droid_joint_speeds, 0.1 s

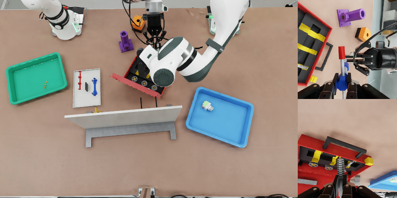R joints 80 23 4 -117 -62 127 -54, 211 59 130, 70 4 -71, -7 100 0, 13. L joints -25 34 -21 -85 -21 84 44, 324 66 233, -73 -3 -69, -68 -4 73, 21. Camera 850 35 1043, -33 -1 -94, 0 100 -1

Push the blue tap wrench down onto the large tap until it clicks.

[0.01, 0.03, 0.02, 0.00, -0.01, -0.01, 0.05, 1.00, 0.01, 0.03, 0.01, 0.12, 0.01, -0.09, -0.02, 1.00]
